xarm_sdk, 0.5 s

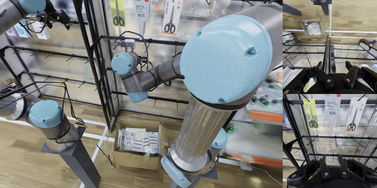R 373 19 1005, 89 1 -46, 2 -100 2, 49. L 370 395 1145, 48 1 -88, -1 100 1, 87. Camera -346 -122 1453, 71 11 -70, 15 -99 0
right.set_servo_cartesian([372.6, 19.3, 1004.8, 177.6, -62.3, 3.3])
right.set_gripper_position(473)
left.set_servo_cartesian([369.6, 395.4, 1144.8, 179.3, 28.5, -179.8])
left.set_gripper_position(845)

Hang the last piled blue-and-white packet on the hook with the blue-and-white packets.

right.set_servo_cartesian([327.9, 29.1, 807.2, 176.5, -41.1, 4.7])
right.set_gripper_position(467)
left.set_gripper_position(846)
